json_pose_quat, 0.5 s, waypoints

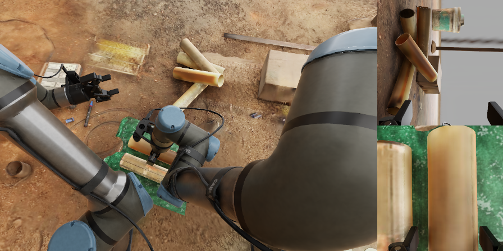R 308 145 49, 0 30 -95, 93 -35 -11, 73. L 549 311 172, 34 -94 0, 0 0 100, 87. Camera 72 -4 825, 42 2 -91, 2 -100 -2
{"right": {"position": [0.308, 0.145, 0.049], "rotation": [0.125, -0.817, -0.556, -0.084], "gripper": 0.073}, "left": {"position": [0.549, 0.311, 0.172], "rotation": [0.695, 0.698, 0.122, 0.124], "gripper": 0.087}}

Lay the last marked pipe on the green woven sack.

{"right": {"position": [0.341, 0.116, 0.120], "rotation": [0.128, -0.816, -0.558, -0.084], "gripper": 0.074}, "left": {"position": [0.549, 0.311, 0.173], "rotation": [0.696, 0.697, 0.123, 0.124]}}
